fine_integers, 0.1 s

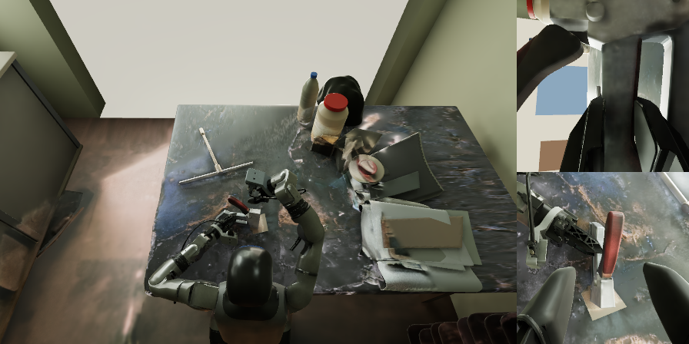R 321 16 230, 9 67 -74, 99 -14 -1, 49. L 319 77 57, 75 -64 -19, -23 2 -97, 18. Camera -165 3 1080, 57 -1 -82, 2 -100 3
32106,1599,22972,-19265,-16702,-7459,4879,31908,7721,5704,-10199,18673,-16370,1750

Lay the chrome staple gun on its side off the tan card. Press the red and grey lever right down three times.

32103,1604,22969,-19262,-16703,-7455,4945,31498,8656,8675,-11731,19033,-16259,273
